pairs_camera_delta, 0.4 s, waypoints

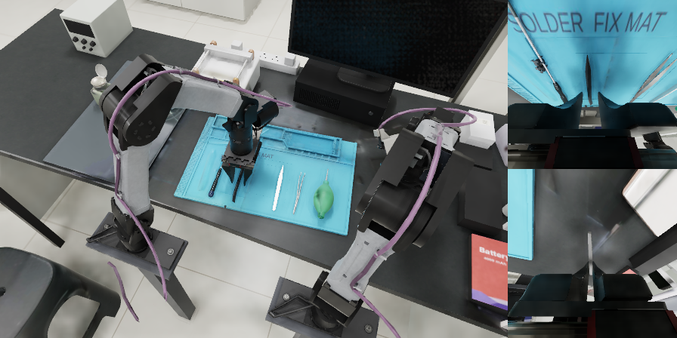R 364 78 819, 11 46 88, 96 -28 3, 6. L -39 25 909, 1 58 81, 97 20 -16, 32. Camera 783, 0 -57 -82

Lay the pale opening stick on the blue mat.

R: position x=+1 y=+0 z=-1 rotation rx=-0.1 ry=+0.4 rz=-0.2 grip=-6 | L: position x=+9 y=-31 z=-29 rotation rx=+5.6 ry=+5.0 rz=-3.5 grip=+1
